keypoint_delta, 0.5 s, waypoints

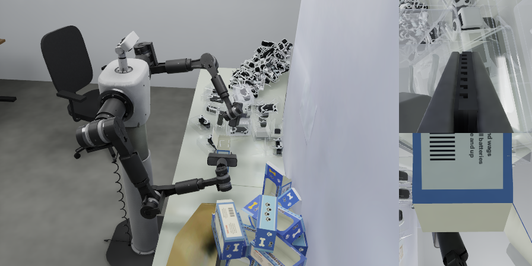R 124 1146 1476, 9 38 92, -100 0 9, 80. L 260 1145 1894, 39 43 82, -18 90 -39, 0. Camera 1329, 0 56 83, 100 0 0

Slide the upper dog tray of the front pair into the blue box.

R499502501505500500496499502 L494473447501502499501502499
